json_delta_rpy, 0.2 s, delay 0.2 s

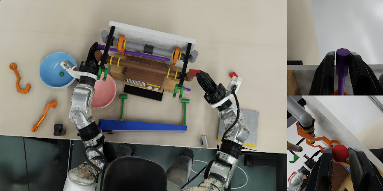R 373 -136 157, 64 71 28, 63 -28 -72, 21. L 420 193 163, 100 -5 1, -1 0 100, 17. Camera 77 -5 940, 26 3 -97, 13 -99 0

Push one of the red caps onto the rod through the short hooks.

{"right": {"position": {"x": 5.9, "y": -1.3, "z": 3.0}, "rotation": {"roll": 4.9, "pitch": -2.0, "yaw": 1.0}, "grip": 0.10}, "left": {"grip": 0.01}}
